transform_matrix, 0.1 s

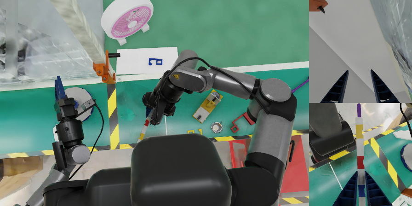R 249 11 154, -42 42 -81, 47 86 20, 14. L 394 336 224, 99 15 8, -1 48 -88, 47. Camera 129 3 1147, 17 -1 -99, -8 -100 0
right matrix: -0.776 0.474 -0.417 0.249 0.297 0.857 0.421 0.011 0.556 0.203 -0.806 0.154; gripper: 0.014
left matrix: 0.169 -0.005 0.986 0.394 -0.863 0.482 0.151 0.336 -0.476 -0.876 0.077 0.224; gripper: 0.047

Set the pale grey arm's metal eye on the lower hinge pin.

right matrix: -0.547 0.680 -0.489 0.234 0.272 0.696 0.664 0.075 0.792 0.230 -0.566 0.234; gripper: 0.000
left matrix: 0.169 -0.006 0.986 0.394 -0.863 0.481 0.151 0.336 -0.475 -0.877 0.076 0.224; gripper: 0.048
